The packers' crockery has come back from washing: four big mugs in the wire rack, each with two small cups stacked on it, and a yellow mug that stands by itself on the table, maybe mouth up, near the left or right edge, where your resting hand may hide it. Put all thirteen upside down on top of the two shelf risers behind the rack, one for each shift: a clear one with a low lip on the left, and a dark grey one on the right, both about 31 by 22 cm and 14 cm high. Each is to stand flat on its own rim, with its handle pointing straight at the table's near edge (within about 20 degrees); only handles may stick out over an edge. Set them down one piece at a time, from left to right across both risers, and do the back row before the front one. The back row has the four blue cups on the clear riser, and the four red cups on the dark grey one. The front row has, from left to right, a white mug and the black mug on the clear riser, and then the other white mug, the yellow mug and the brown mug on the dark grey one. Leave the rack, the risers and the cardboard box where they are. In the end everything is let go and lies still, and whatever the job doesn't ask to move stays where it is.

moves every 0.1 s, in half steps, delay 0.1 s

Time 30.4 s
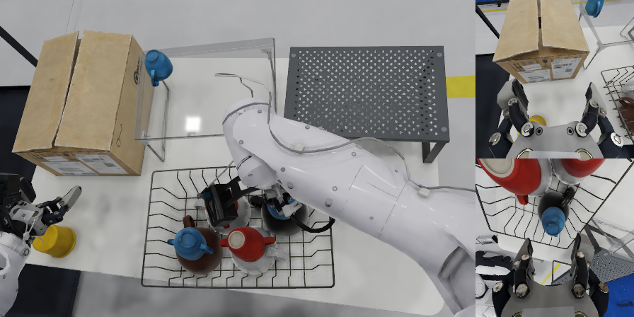C567 R485686303501600500469501595070e548614258 L372680313513542590599500485106e362641179

R500520500
R500532498e499484512
R498544494e497484514
R506546502
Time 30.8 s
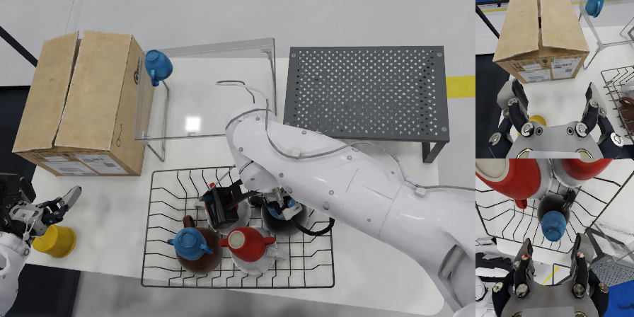C567 R485691303501600500468501595070e548614258 L372680313513542590599500485106e362641179

R502544500500500496500
R496540492
R496526494e495482514
R498516494e501470518
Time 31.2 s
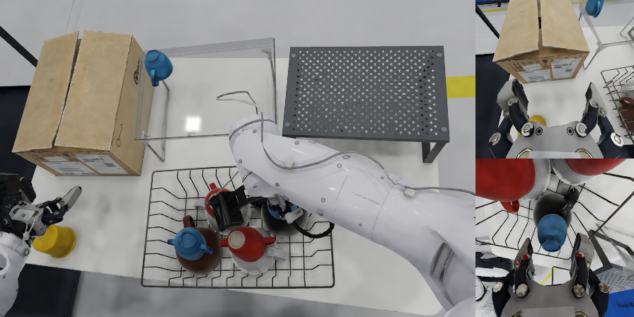C567 R485699302502600499469502595070e547614259 L372680313513542590599500485106e362641179

R502500506502498498460
R500498504502498500460
R498498500502500500466
R498500498500500500475
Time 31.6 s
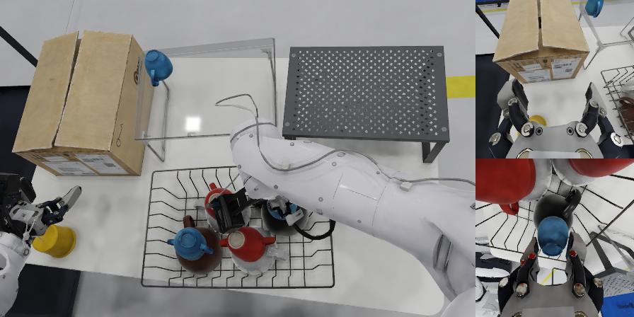C567 R485699303503600500468501595050e547611261 L372680313513542590599500485106e362641179

R498500498500500500475
R498500498500500500475
R498496498
R498492498
R500492502500508500490
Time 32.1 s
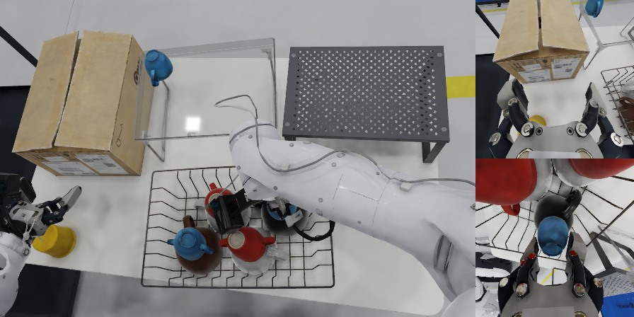C567 R485699302503600500468501595050e547611261 L372680313513542590599500485106e362641179

R500492504500518500490e501476512
R500494504502538500490e500480510
R502494506504554500490
R500498502502562500490
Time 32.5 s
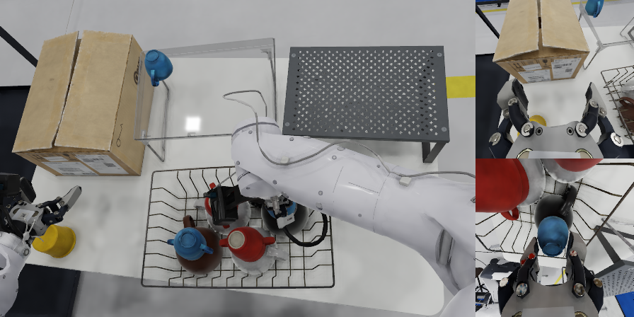C567 R485698303503600500495500600050e547609262 L372680313513542590599500485106e362641179

R500500498500566500490
R498502498500560500490
R496502498500552502490e498498502
R498504498500530502490e498488508
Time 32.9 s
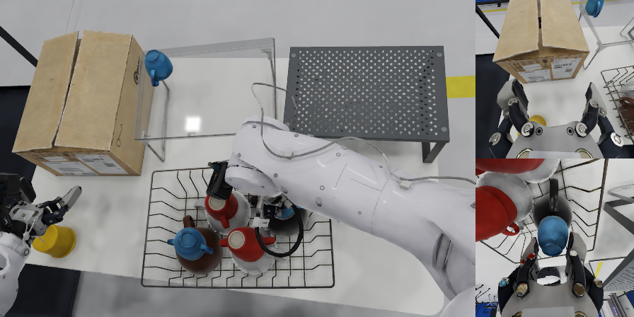C567 R485698303502600499540500592050e546611261 L372680313513542590599500485106e362641179

R502502504502512500490
R502504504
R500506502
R500504500500500500515
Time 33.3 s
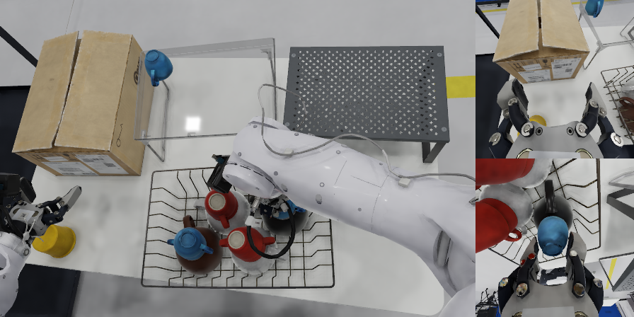C567 R485699303502600500545499590050e546610262 L372680313513542590599500485106e362641179

R498502500500500500515e496490508
R498502500500500500513e496490508
hold
hold
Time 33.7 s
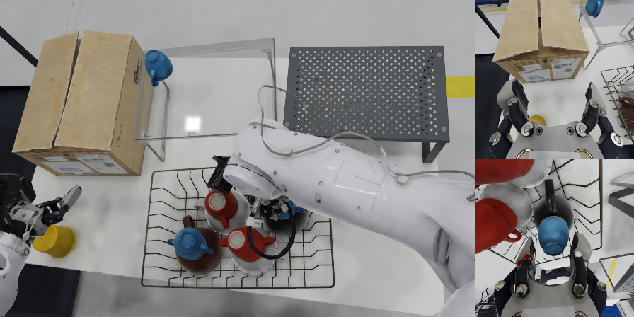C567 R485699303502600500545499590064e546609263 L372680313513542590599500485106e362641179

hold
hold
hold
hold
hold
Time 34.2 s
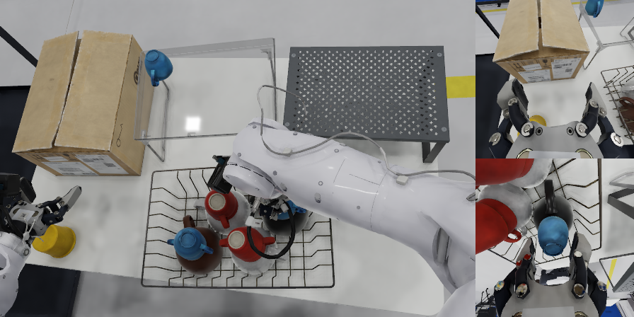C567 R485699303502600500544499590064e546608263 L372680313513542590599500485106e362641179

hold
R500488500
R500476500
R500458500
R500448502502498504500
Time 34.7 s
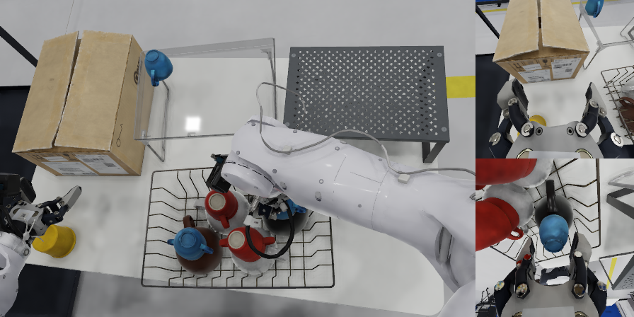C567 R485695302502600499545500590064e548606262 L372680313513542590599500485106e362641179

R500462506509490518500e539464484
R502482504513482527500e555472466
R510492500516474543515
R508494498517466557515
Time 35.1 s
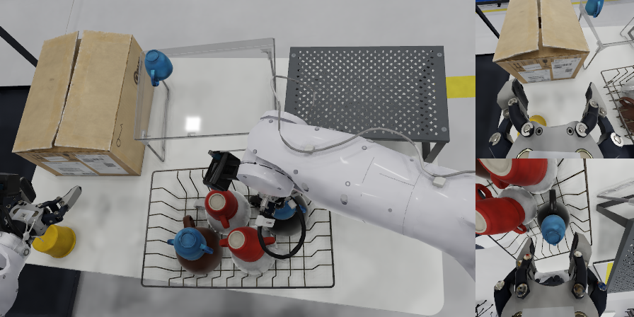C567 R482689304478597507531500595068e556602256 L372680313513542590599500485106e362641179

R518496495513470555510
R518498495508474552500
R516500499502474552500
R516500499500472554500
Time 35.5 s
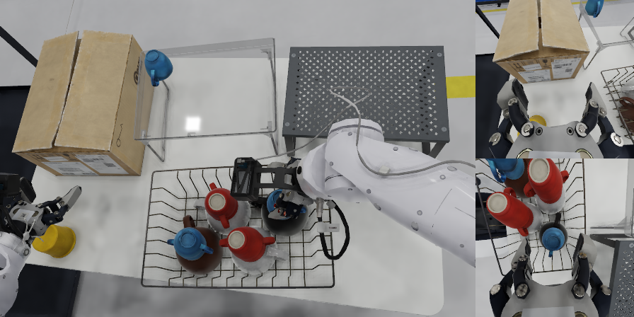C567 R482687303438579503506501600078e565602246 L372680313513542590599500485106e362641179

R514502501498476548500
R510504498496478542500
R506506500497486524500
R504506502496494510500
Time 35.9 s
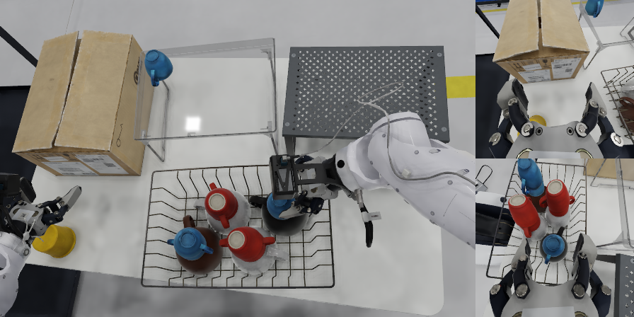C567 R484686303419558491490501599078e563607246 L372680313513542590599500485106e362641179

hold
R500504498e498492508
R500504496e500490506
hold
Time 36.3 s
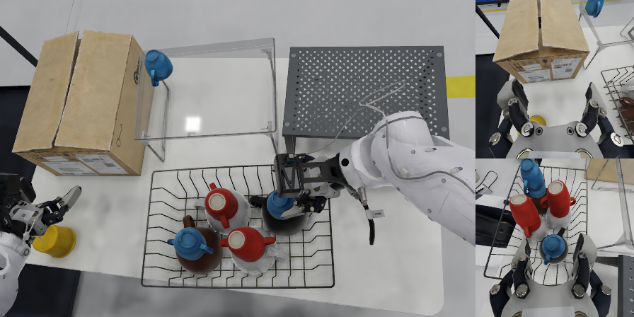C567 R484687303418556490489502599078e562607248 L372680313513542590599500485106e362641179

hold
hold
hold
hold
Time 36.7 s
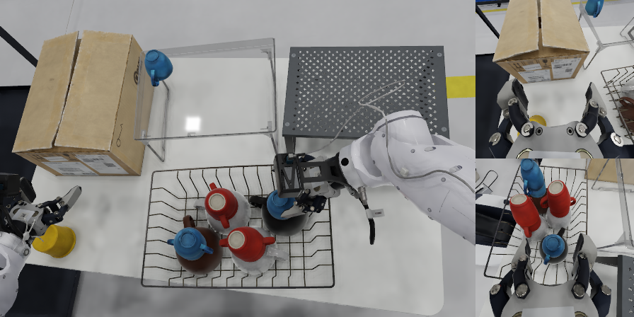C567 R484687303418556490489502599078e562607248 L372680313513542590599500485106e362641179

hold
hold
R500504502
R498508500500502500500
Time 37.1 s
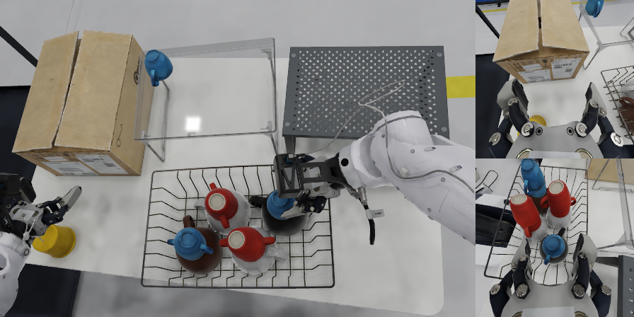C567 R484687303418556490489502599078e561607248 L372680313513542590599500485106e362641179

R494526498502504500500
R492544494500506500500
R490552490498506500500e487510513
R490550492500506502500e485510513
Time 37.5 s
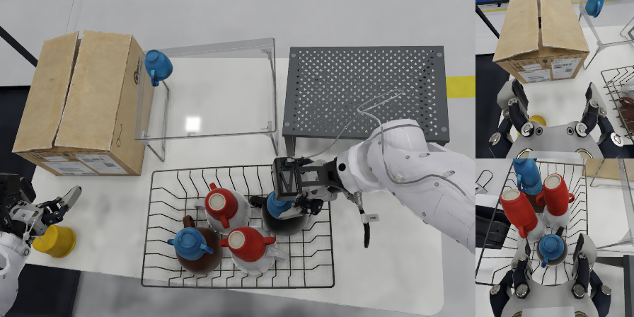C567 R482693303417555494493500600078e560609249 L372680313513542590599500485106e362641179

R496534494
R498520496500502500500
R500510496498502500460
R500504496498502500460
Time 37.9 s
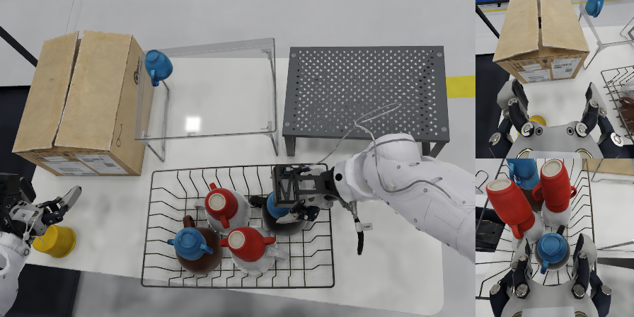C567 R481698303416555496495500600067e558611250 L372680313513542590599500485106e362641179

R500504498500500498467
R502504498500500498480
R502504498500500498480
R502504498500500498480
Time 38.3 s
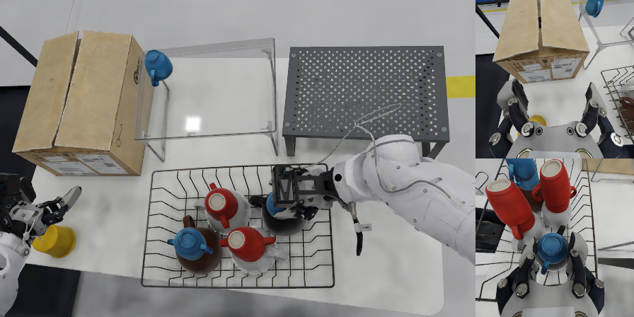C567 R481698303416555496495500600054e558611250 L372680313513542590599500485106e362641179

R502498498
R504492498
R504474498
R502458502e516468499
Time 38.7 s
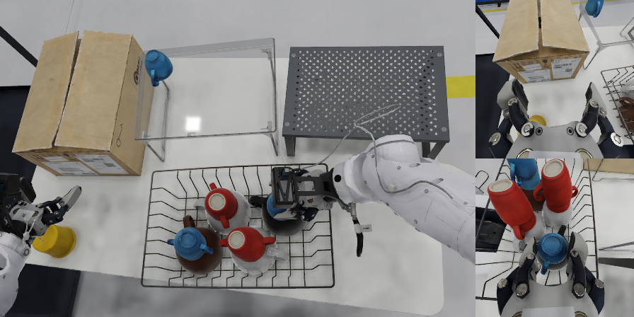C567 R482696302417556496495501600054e559609249 L372680313513542590599500485106e362641179

R500462504e512470503
R502476504
R502488502
R500494500
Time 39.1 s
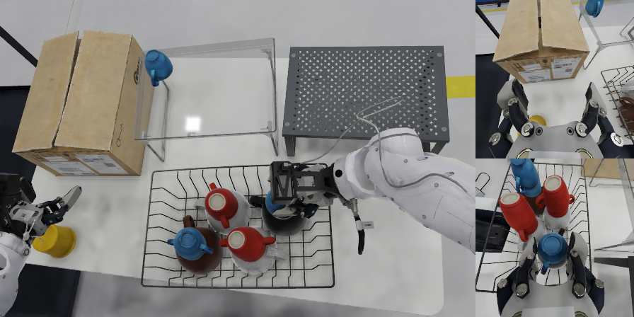C567 R481691303417555496495500600054e561605249 L372680313513542590599500485106e362641179

R500498500
hold
hold
R498490508500502500490
R495482514500506500490
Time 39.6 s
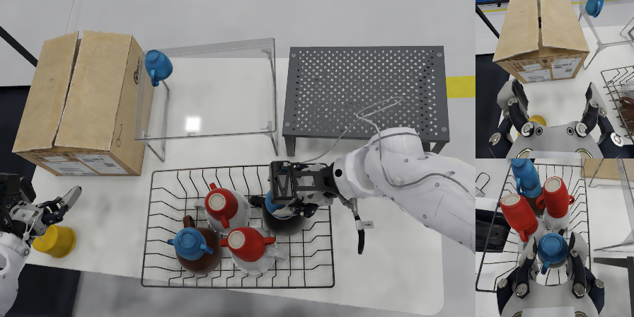C567 R481690303417556496496501600054e562605249 L372680313513542590599500485106e362641179

R476446543500518502490
R461416570500528502490
R444408597504538502490
R437418609504546500490
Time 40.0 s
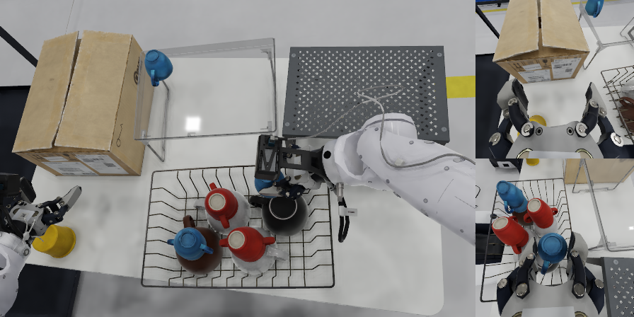C567 R475678317418556514517501598054e562602251 L372680313513542590599500485106e362641179

R431450609502546502490
R427476609502544502490
R427496607500544500490
R425500605500546502490
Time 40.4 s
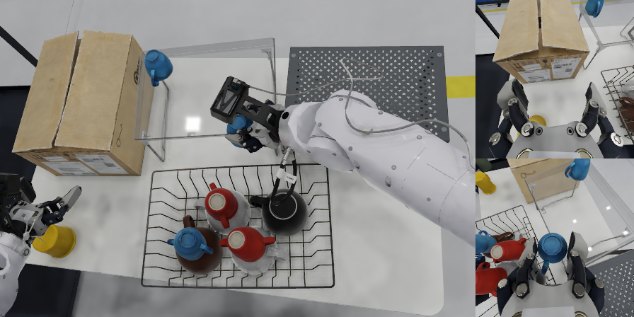C567 R462671341429556543551499586054e553605258 L372680313513542590599500485106e362641179

R425500605500546502490e410550548
R425502605498546502490e394550547
R423502608498546504490
R423504606500546504490
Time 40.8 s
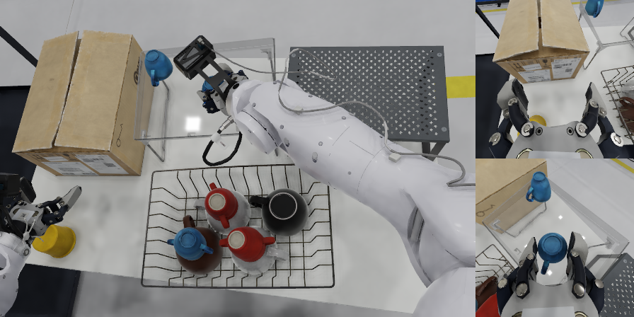C567 R450672365449555565579500562054e533612267 L372680313513542590599500485106e362641179

R430500593500540502490
R437502577498534502490
R462498550500522500490
R477494525502510500490
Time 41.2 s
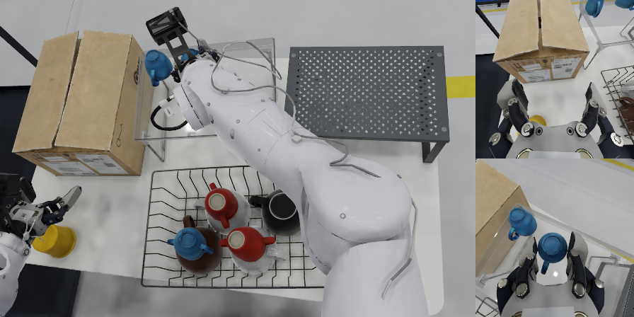C567 R439672381465555576591500541054e510614273 L372680313513542590599500485106e362641179

R495496512
R498496504
hold
R498496502
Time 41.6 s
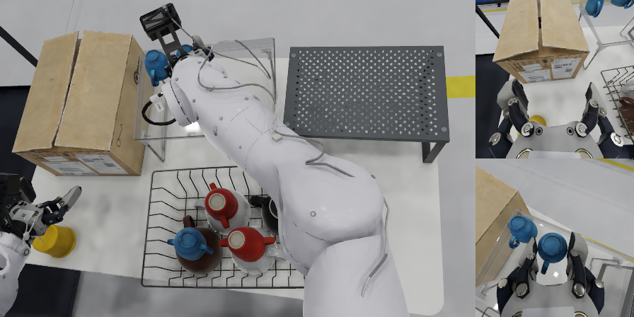C567 R438672382467555577592500539054e505613273 L372680313513542590599500485106e362641179

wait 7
R500504502
R500506506
R502516504
R502524502
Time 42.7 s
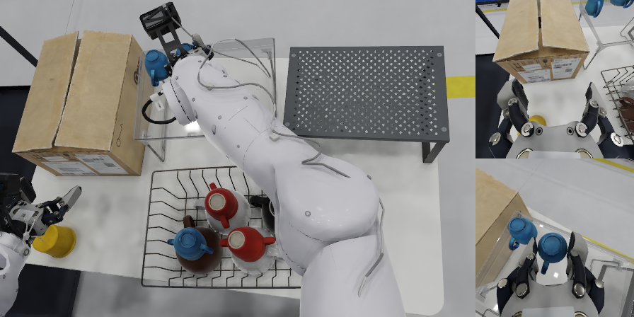C567 R438673383467554577592500540054e503614273 L372680313513542590599500485106e362641179

R502532498
R500534496
R500526496
R500518496
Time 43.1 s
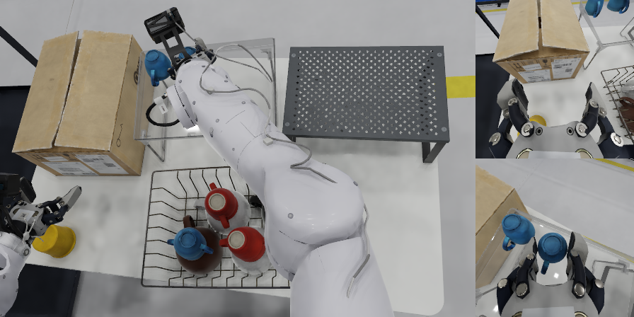C567 R438678384467554577592500539054e500615272 L372680313513542590599500485106e362641179

R500510498498500500514
R500508498498500500508
R500506496500500500505
R502504496
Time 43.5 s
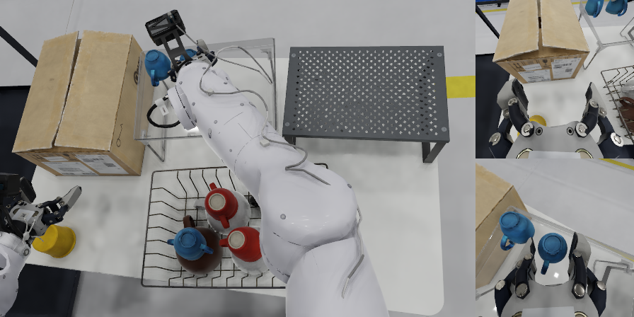C567 R438678384467554577592500539062e499615272 L372680313513542590599500485106e362641179

R502506496
R506508498
R504506498
R502504498
